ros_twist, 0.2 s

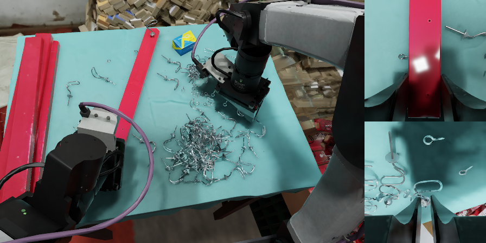R 299 -248 30, -8 -7 -99, 69 -73 -1, 12. L 242 78 23, 73 -27 -62, -35 -94 0, 39. Camera 51 -3 549, 43 -14 -89, -17 -98 7

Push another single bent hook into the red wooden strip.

right_twist: {linear: {x: 0.065, y: 0.071, z: 0.096}, angular: {x: 0.41, y: -0.55, z: -0.16}}
right_gripper: {position: 0.000}
left_twist: {linear: {x: 0.000, y: 0.000, z: 0.000}, angular: {x: 0.00, y: 0.00, z: 0.00}}
left_gripper: {position: 0.034}
